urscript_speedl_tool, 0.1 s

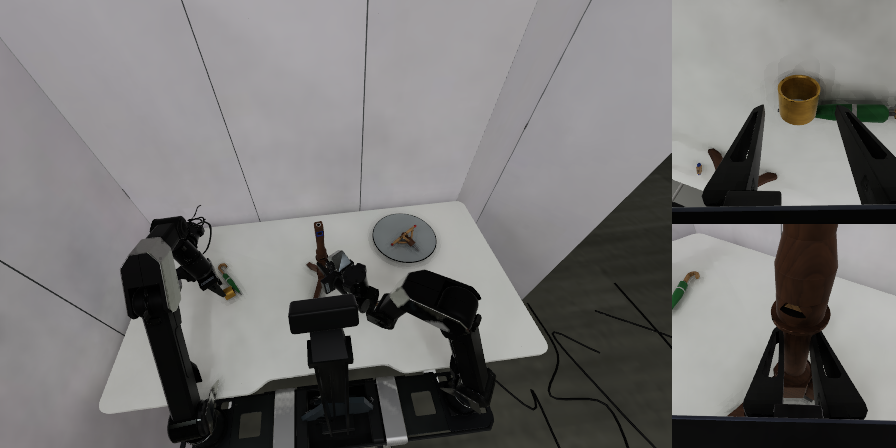R -61 690 458, -63 17 76, 77 0 64, 22. L -382 758 419, 27 96 -11, -55 25 80, 57. Camera 809, -3 75 66, 100 3 0

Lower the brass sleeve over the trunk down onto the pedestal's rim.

speedl(in_tool([0.000, 0.000, 0.000, 0.00, 0.00, 0.00]), a=5) # right
rq_move(255) # right
speedl(in_tool([-0.008, 0.002, 0.048, 0.00, 0.00, 0.00]), a=5) # left
rq_move(102) # left
